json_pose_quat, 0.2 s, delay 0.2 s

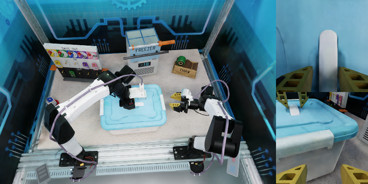R 238 -207 165, 32 93 -18, 95 -32 4, 38. L 221 6 195, 1 -39 -92, -100 -3 0, 31. Camera -183 2 945, 53 -3 -85, -5 -100 0
{"right": {"position": [0.238, -0.207, 0.165], "rotation": [0.359, -0.616, -0.459, -0.530], "gripper": 0.038}, "left": {"position": [0.221, 0.006, 0.195], "rotation": [0.140, 0.702, -0.683, 0.144], "gripper": 0.031}}

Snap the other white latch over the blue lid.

{"right": {"position": [0.253, -0.209, 0.210], "rotation": [0.383, -0.608, -0.444, -0.536], "gripper": 0.060}, "left": {"position": [0.216, 0.022, 0.245], "rotation": [0.133, 0.705, -0.683, 0.138], "gripper": 0.060}}
